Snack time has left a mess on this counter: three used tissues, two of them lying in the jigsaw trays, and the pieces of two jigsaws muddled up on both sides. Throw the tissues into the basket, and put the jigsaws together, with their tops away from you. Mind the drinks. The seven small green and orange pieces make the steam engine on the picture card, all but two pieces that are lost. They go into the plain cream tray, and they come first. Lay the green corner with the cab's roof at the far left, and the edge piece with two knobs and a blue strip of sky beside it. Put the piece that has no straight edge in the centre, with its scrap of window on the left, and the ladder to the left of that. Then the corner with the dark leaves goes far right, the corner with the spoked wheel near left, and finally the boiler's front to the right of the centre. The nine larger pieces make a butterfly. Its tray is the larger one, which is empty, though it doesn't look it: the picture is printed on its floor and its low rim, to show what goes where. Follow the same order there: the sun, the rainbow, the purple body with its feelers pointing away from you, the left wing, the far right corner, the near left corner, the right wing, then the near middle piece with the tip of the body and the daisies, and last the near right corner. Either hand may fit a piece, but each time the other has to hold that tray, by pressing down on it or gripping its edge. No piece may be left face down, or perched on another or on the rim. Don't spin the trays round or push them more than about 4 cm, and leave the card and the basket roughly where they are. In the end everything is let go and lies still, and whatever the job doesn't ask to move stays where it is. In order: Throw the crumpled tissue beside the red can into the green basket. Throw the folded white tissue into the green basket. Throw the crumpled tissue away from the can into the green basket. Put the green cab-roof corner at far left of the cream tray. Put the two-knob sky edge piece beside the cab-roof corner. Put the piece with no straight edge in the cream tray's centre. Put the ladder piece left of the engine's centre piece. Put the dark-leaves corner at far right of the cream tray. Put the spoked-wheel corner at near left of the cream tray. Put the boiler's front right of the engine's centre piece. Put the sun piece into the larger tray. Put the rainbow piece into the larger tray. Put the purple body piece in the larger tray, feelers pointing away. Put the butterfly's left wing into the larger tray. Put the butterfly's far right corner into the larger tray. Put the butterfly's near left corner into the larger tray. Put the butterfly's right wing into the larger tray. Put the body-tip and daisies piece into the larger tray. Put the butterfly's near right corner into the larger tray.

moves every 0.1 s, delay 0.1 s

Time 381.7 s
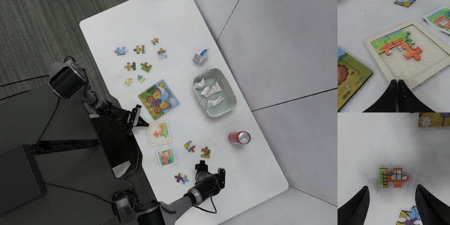C583 R537754206500600500495500400054 L476758264575560471464499407000

L499502500
L499502500
L499502500
L499502500
R502508498501501501500 L499502500
R504516497502502502500 L499502500
R503517498 L498502501
R502515499 L498502501
R501510501 L499502500
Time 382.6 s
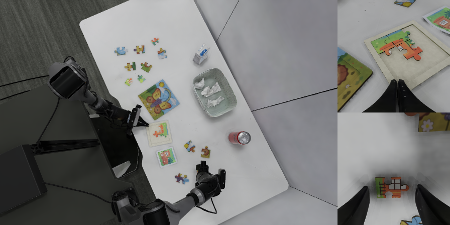C583 R538759205498600501494501400054 L476758264575560471464499407000

R499507500 L499502500
R498505500 L499502500
R498505500 L499502500
R498505500 L499502500
R498505500 L499502500
R498504500 L499502500
R498504500 L499502500
R498505500 L499502500
R498505500 L499502500
R498504500 L499502500
R498504500 L499502500
R499504500 L499502500
R499504500 L499502500
R498504500 L499502500
R499503500 L499502500
R498502500 L499502500
R498502500500500501482 L499502500
R498502500500500501482 L499502500
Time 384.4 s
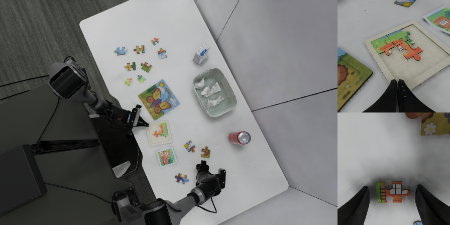C583 R539759205499600502493501400046 L476758264575560471464499407000

R498503500500500501490 L499502500
R498502501 L499502500
R498502501 L499502500
R497502501 L499502500
R497497501 L499502500
R498491501 L499502500
R494481505501499498500 L499502500
R490472510502499495500 L499502500
R480474521502498496500 L499502500
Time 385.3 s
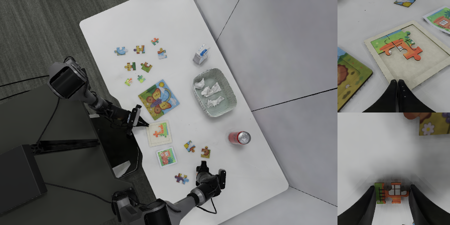C583 R537756207501600503494503400038 L476758264575560471464499407000

R472481531501497498500 L499502500
R461489541501496501500 L499502500
R455492546501495501500 L499502500
R453493549501494501500 L499502500
R454493551501494500500 L499502500
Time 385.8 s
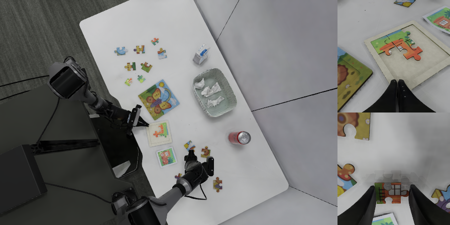C583 R520755224498600503504503400038 L476758264575560471464499407000

R454493551502494499500 L499502500
R454493550503494499500 L499502500
R454493550504494498500 L499502500
R454494551504494498500 L499502500
R457494546504495498500 L499502500
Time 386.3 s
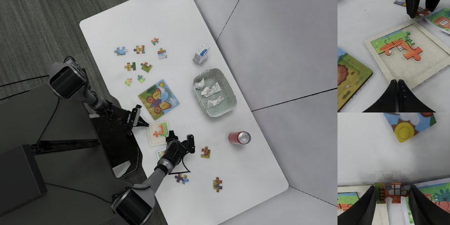C583 R502755243498600505514505401038 L476758264575560471464499407000

R461495543504496499500 L499502500
R473495532503497499500 L499502500
R482495523503499499500 L499502500
R490498515500500499500 L499502500
R495501512496501498500 L499502500
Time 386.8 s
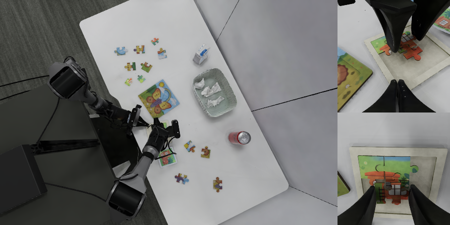C583 R490755255499600508519508402038 L476758264575560471464499407000

R498500508496501498500 L499502500
R500497503 L499502500
R501495499 L499502500
R502494499 L499502500
R502494499 L499502500
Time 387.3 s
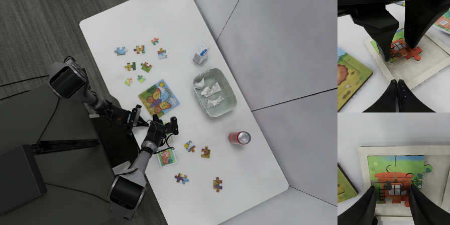C583 R489756257500600505518505402038 L476758264575560471464499407000

R501495499 L499502500
R501496499 L499502500
R500497500 L499502500
R500497501 L499502500
R501497501 L499502500
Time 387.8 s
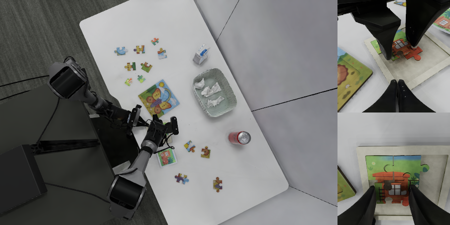C583 R489756257500600504518504402038 L476758264575560471464499407000

R501498501 L499502500
L499502500
L499502500
L499502500
R499502502499500500500 L499502500
R497505504498499500500
R496506505497499500500 L499502500
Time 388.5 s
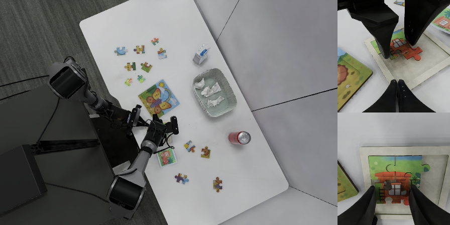C583 R489755258501600505519504402038 L476758264575560471464499407000

R496509503496499500500 L499502500
R497509500496500500500 L499502500
R498508499497500501500 L499502500
R498506498 L499502500
R498506498 L499502500
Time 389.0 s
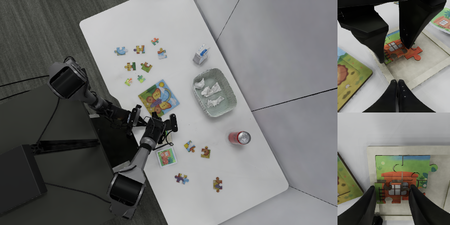C583 R489756259501600503519502402038 L476758264575560471464499407000

R498506498 L499502500
R498506498 L499502500
R498505499
R499502499 L499502500
L499502500
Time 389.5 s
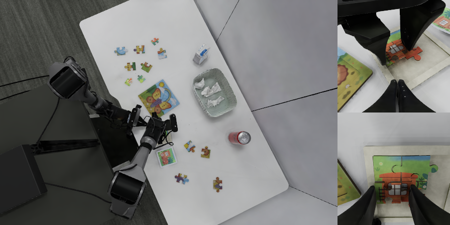C583 R489757259501600501519501402038 L476758264575560471464499407000

L499502500
L499502500
L499502500
L499502500
R499501500499500500500 L499502500
R499501500498500499500 L499502500
L499502500
L499502500
L499502500
L499502500
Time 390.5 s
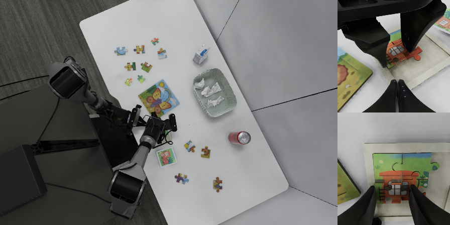C583 R488758259501600500519499402038 L476758264575560471464499407000

L499502500
L499502500
L499502500
L499502500
L499502500
L499502500
L499502500
L499502500
L498502500
R500500500500500500508 L498502500
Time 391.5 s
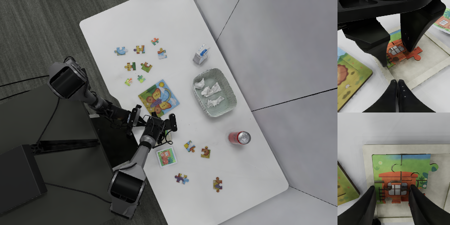C583 R488758259501600499519499402038 L476758264575560471464499407000

R500500500500500500508 L499502500
R500500500500500500505 L499502500
L499502500
L499502500
L499502500
L499502500
L499502500
L499502500
L499502500
L499502500
L499502500
L499502500
L499502500
L499502500
L499502500
L499502500
L499502500
L499502500
R500496500 L499502500
R500493500 L499502500
R500494501 L499502500
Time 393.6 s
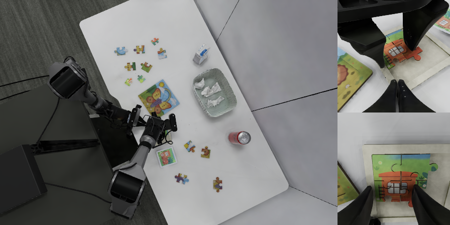C583 R488757259501600499519498402045 L476758264575560471464499407000

R500495501 L499502500
R498496504502500500460 L499502500
R495497506503500501460 L499502500
R496497505503500501470 L499502500
R497498505503501501490 L499502500
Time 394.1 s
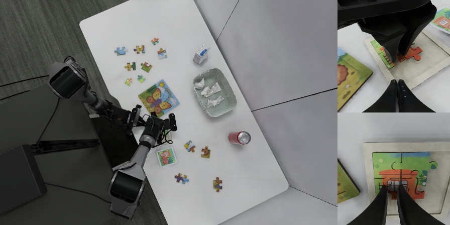C583 R488757259501600498520498402000 L476758264575560471464499407000

R499500503 L499502500
R501502501 L499502500
L499502500
L499502500
L499502500
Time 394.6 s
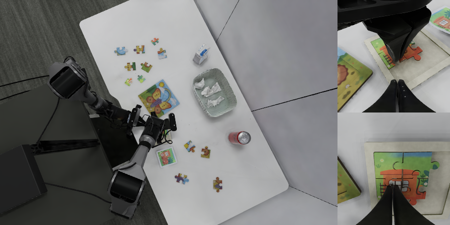C583 R488757259501600499520499402000 L476758264575560471464499407000

L499502500
L499502500
L499502500
L499502500
L499502500
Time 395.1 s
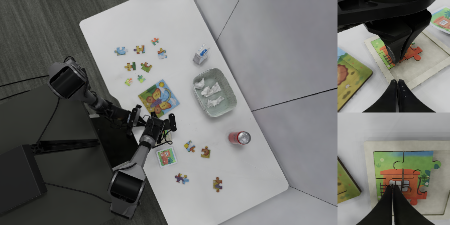C583 R487758259500600500519500402000 L476758264575560471464499407000

L499502500
L499502500
L499502500
L499502500
L499502500
R501500499 L499502500
R501501498 L499502500
R501502497 L499502500
R501502497 L499502500
R501502497 L499502500
